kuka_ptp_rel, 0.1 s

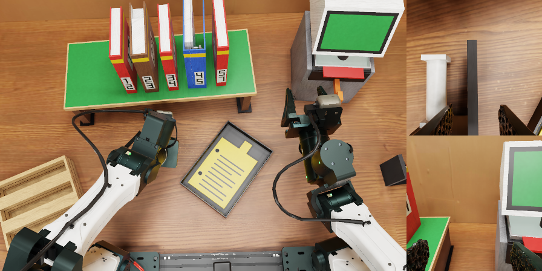R joints 16 60 17 42 13 0, 344 -193 253, 100 5 -1, 5 -100 1, 66. L joints -26 79 41 -25 -8 -15, 291 136 95, 48 -7 -88, -16 -99 -1, 36. Camera 16 22 931, 34 1 -94, -3 -100 -2

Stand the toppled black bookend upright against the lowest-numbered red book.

R: GRIP(66.0)
L: PTP_REL {A1 0.11, A2 -0.03, A3 -0.06, A4 0.02, A5 0.10, A6 0.07}
L: GRIP(35.7)
